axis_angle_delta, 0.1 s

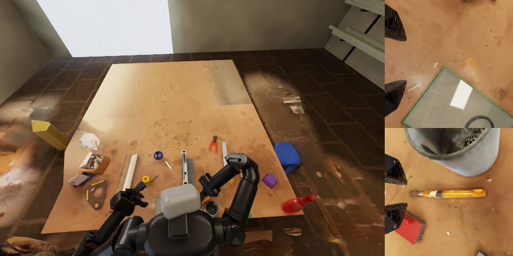R 279 -236 82, 13 -23 -97, 87 50 0, 27. L 257 303 59, 11 -31 -95, -79 -60 10, 60. Camera -49 -51 1307, 63 -3 -78, -6 -100 -1

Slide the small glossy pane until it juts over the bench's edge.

right gripper: 2.8
left position: 0.6 -6.2 -0.3; rotation: -0.06 0.16 -0.99 12.4; gripper: 6.0
